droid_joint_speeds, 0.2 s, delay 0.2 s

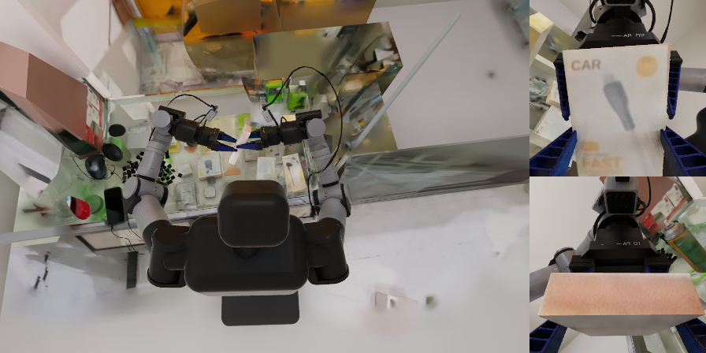R joints -46 -25 7 -79 -109 81 -113, 408 34 266, -4 100 -8, 71 -3 -71, 102. L joints -54 43 -23 -63 131 89 127, 396 46 253, -20 -97 -16, -70 3 71, 84. Camera -35 -41 1206, 30 -1 -95, -3 -100 1

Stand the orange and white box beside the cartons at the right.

[-0.01, 0.00, 0.00, 0.03, -0.01, 0.00, -0.01, 0.42, 0.00, 0.00, 0.00, 0.00, -0.01, 0.00, 0.00, 0.42]
